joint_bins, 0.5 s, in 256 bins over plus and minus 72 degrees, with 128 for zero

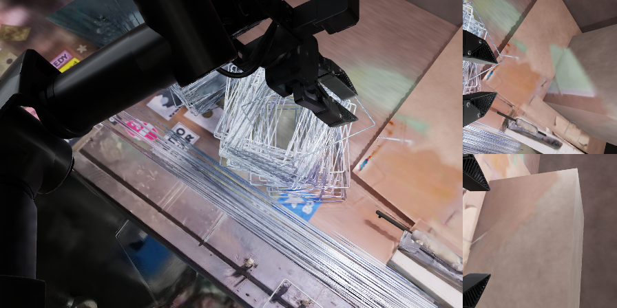R joints 1 -11 -31 -146 -3 67 45, 481 -337 222, 93 25 -28, 26 -96 0, 103. L joints -63 50 -36 -106 35 72 -49, 565 175 230, 39 -58 -72, -84 -54 -3, 40. Camera 103 42 882, 39 30 -87, 62 -79 1

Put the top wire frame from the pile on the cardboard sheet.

128 128 128 128 128 128 128 255 154 125 157 132 143 136 174 103
